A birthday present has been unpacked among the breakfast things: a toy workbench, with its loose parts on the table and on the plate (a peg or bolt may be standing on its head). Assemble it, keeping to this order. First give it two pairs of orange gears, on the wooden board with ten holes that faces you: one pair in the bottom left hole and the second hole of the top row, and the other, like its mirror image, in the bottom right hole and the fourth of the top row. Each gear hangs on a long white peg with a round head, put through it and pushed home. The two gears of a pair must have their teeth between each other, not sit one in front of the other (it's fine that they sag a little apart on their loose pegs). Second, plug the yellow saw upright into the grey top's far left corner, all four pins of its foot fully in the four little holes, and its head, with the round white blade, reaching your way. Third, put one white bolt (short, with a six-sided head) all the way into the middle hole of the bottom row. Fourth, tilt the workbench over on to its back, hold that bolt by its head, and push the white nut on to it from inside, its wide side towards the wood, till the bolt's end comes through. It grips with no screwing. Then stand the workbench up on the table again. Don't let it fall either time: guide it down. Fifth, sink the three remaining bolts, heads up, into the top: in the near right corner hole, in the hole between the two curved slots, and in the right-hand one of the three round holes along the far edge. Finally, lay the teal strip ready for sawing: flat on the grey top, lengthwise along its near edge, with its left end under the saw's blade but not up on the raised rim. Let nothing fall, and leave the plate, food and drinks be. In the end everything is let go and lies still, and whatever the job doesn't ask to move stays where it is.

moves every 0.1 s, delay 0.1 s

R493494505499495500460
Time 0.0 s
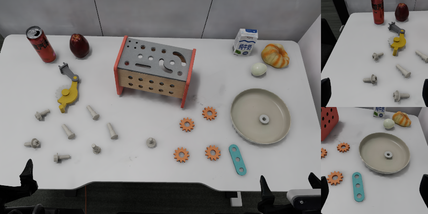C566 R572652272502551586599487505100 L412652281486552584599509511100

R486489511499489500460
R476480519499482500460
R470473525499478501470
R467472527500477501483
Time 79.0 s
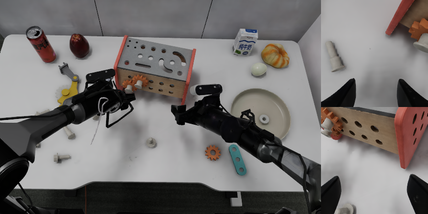C566 R519677326457569559590532529072 L465688336494593536596495529043

R521508477507502497500 L487507500505487497500
R515503483506502499500 L490505501504490498500
R515503483506501499500 L487506500504490498500
R516504482506501498500 L484507498504488498500
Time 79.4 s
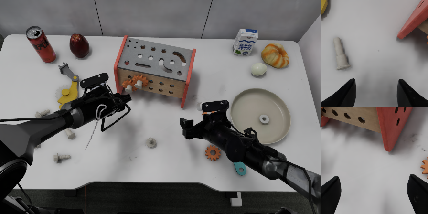C566 R526683319463570562593525528072 L461691335491592538591492540043

R520509478506500497500 L480510497505486498500
R514504484506500498500 L485507498504489498500
R515504484506500499500 L485507497503490498500
R516504482506499498500 L484507495503490498500
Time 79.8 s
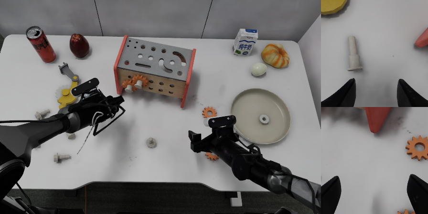C566 R533690311468571563594518527072 L455695334487591540585489552043

R517506480506499498500 L482508493502490498500
R514504483505499498500 L484507494502491499500
R511501488505499499500 L491503497502495499500
R508498491505499500500 L496500500
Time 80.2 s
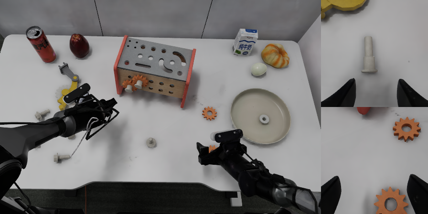C566 R540695304472571564595512528072 L450697331484590540579488560043

R506497493504499501500 L499498501
R503495494504499501500 L499498501
R502495496504499502500 L499498501
R502494497504500502500 L499498501
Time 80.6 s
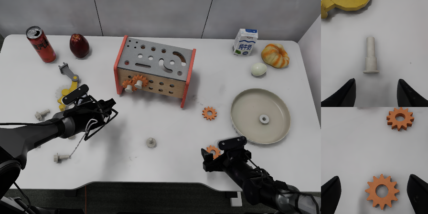C566 R543698301473572564595509529072 L450697331485590540579487560043

R501494498504500502500
R501494498503500502500
R501495498503500502500
R500494499503500502500
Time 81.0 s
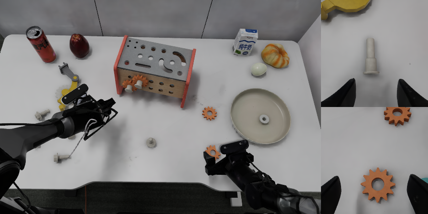C566 R545699299474572564595508530072 L449697332485590541579486560043

R498492501503500503500
R496491503503500503500
R495491503503500503500
R495491503503500503500
R496491503503500503500
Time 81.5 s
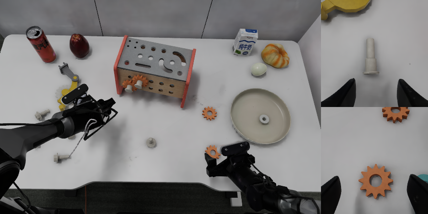C566 R545699298474572565595507530072 L449697332485590541579486560043

R497493503503500503500
R497495502
R498497501
hold
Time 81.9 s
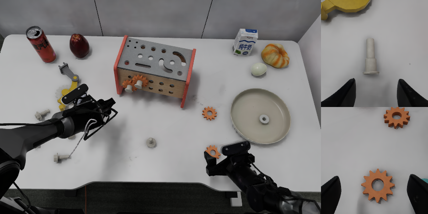C566 R544697299473569567595508530072 L449697332485590541579486560043

hold
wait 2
R500509502497501497500 L498514502496499502500
R499515504494501495500 L497524503494499504500
R499515504494501495500 L497525503494498504500
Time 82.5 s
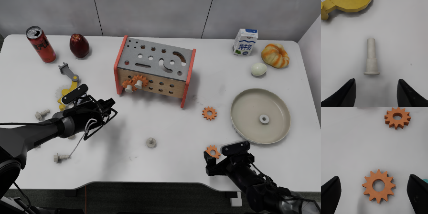C566 R544699299474571565595508530072 L448700332482591538579490561043

R499517506494501495500 L499522504495499503500
R499519505493501494500 L500518505496499503500
R499520506493502494500 L501517506496499502500
R500513505495502496500 L501512505
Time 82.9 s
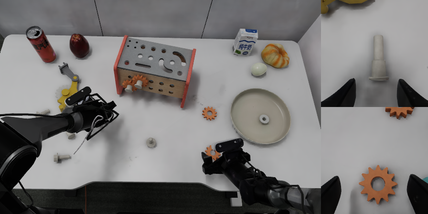C566 R543704301478577560596504529072 L448706332479592533578496562043

R500511504496502497500 L501510505498499501500
R500510503496501497500 L501510504
R501512503496501497500 L502511504498499501500
R501509502496501498500 L502509503
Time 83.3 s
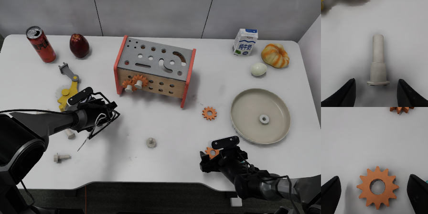C566 R543707302481579558596503528072 L447709333477592531578498563043

R501510502496501498500 L502505504
R500510503496501498500 L502503503
R500512502496501497500 L502502503
R501509501497501498500 L502502503
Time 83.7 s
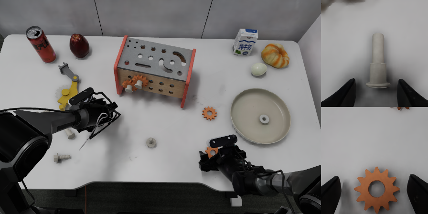C566 R543709302482581556596502528072 L447710333477592530578499563043

R501506501497501498500 L502502503
R501503501 L501501502
R501503501
R501504499
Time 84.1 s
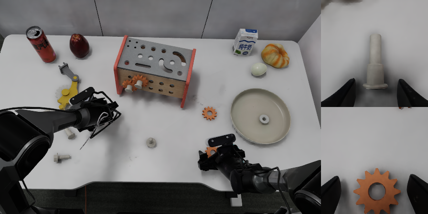C566 R543709303483581556596501528072 L448711333477592530578499563043

R501504499
R501503499
R501503499
R501502500
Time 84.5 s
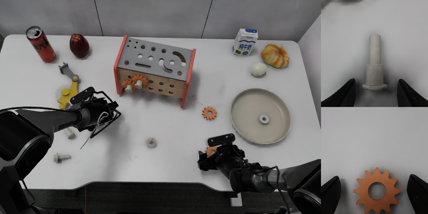C566 R543710303484582555596501527072 L448711334477592530578499563043

hold
hold
R500500500500500501460 L500500500500500500460
R500500500500500501460 L500500500500500500460
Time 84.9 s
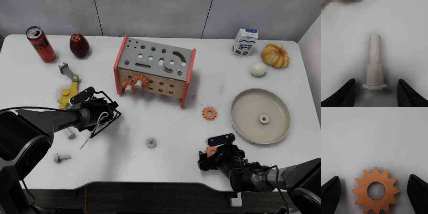C566 R543710303484582554596501527059 L448711334477592530578499563030

R500500500500500500460 L500500500500500500471
R500500499500499500460 L500500500500500500477
R500500499500499500460 L500500500500500500477
R500500499500500500460 L500500500500500500477
